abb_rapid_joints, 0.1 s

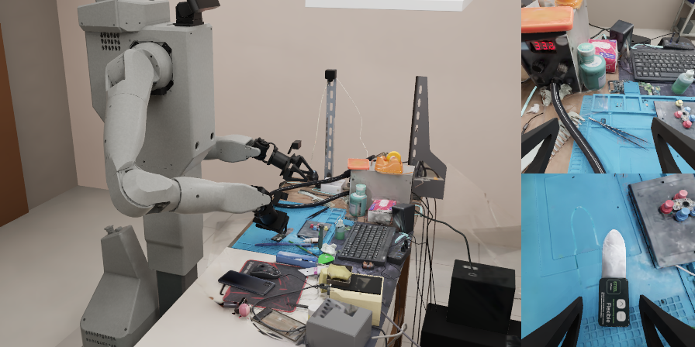R joints -32 -49 74 106 -31 -31 22, 410 -17 38, 10 64 -76, 98 -22 -5, 55. L joints -32 3 3 -125 5 27 1, 439 250 146, 92 0 -39, 1 -100 2, 89. Camera 975 -1712 894, -33 88 -34, 94 35 0
T_ROB_R: MoveAbsJ [-32.0,-48.8,74.0,106.4,-30.8,-31.4,21.7], vmax, fine, tool0;
T_ROB_R: g_MoveTo 54.8;
T_ROB_L: MoveAbsJ [-31.6,2.8,3.4,-125.3,4.5,27.0,0.8], vmax, fine, tool0;
T_ROB_L: g_MoveTo 89.3;

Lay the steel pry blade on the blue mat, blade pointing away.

T_ROB_R: MoveAbsJ [-31.9,-47.7,74.4,104.9,-30.5,-30.9,21.7], vmax, fine, tool0;
T_ROB_R: g_MoveTo 54.9;
T_ROB_L: MoveAbsJ [-31.7,2.8,3.3,-125.2,4.4,26.7,0.8], vmax, fine, tool0;
